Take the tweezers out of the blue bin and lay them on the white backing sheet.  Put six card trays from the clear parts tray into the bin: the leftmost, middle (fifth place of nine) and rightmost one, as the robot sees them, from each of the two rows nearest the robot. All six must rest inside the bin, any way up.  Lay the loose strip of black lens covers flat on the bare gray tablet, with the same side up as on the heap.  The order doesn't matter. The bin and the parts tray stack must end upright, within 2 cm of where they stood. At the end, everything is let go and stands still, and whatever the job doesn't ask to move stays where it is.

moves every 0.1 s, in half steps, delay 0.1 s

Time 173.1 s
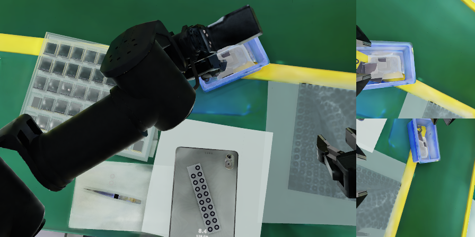C577 R569693281485577563597500523044e634606201 L517700323541585533535518408039e441649250

L398474463488510497500
L398474461488510495500
L398472463488510495500
L398474463488510497500
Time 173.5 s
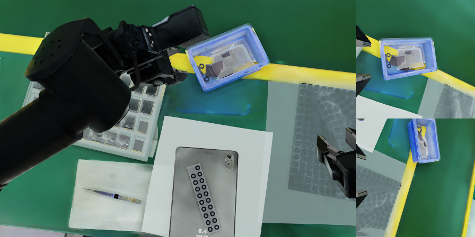C577 R569693281485577563597500523044e634606201 L495694314547586519527506404039e419644246

L417478469490508497500
L431482474492506497500
L463490485
L484498497
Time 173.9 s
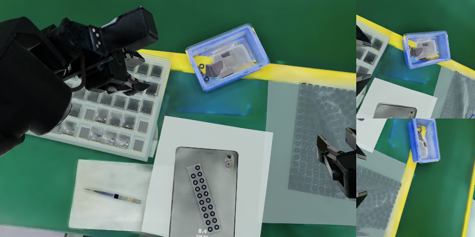C577 R569693281485577563597500523044e634606201 L483690309549586512523500403039e407640242

hold
hold
hold
hold
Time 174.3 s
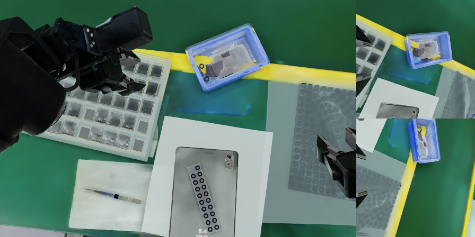C577 R569693281485577563597500523044e634606201 L482690309549586511523500403039e406639241

hold
hold
hold
hold
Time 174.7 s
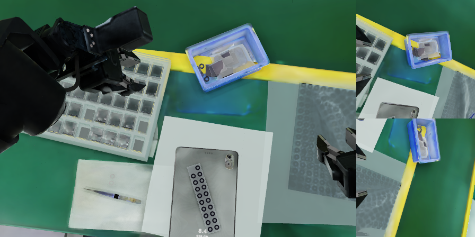C577 R569693281485577563597500523044e634606201 L482690309549586511523500403039e406639241

hold
hold
hold
hold
